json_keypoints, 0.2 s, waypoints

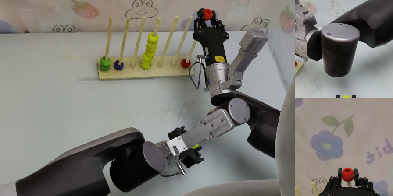R 573 -103 220, 99 6 15, 9 -96 -26, 26. L 291 -58 98, 41 -65 -64, -89 -44 -12, 26. Camera 0 204 860, 47 -19 -86, -9 -98 16
{"right": {"points": [454.1, -109.7, 202.1, 570.4, -80.7, 226.2, 574.7, -125.0, 214.0]}, "left": {"points": [242.7, 19.7, 175.7, 271.1, -68.0, 95.5, 311.9, -48.0, 101.2]}}

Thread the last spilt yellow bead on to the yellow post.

{"right": {"points": [454.2, -110.0, 201.5, 570.8, -83.3, 224.0, 574.6, -122.1, 214.6]}, "left": {"points": [247.8, 19.2, 181.1, 280.4, -66.2, 100.9, 315.8, -48.4, 106.3]}}
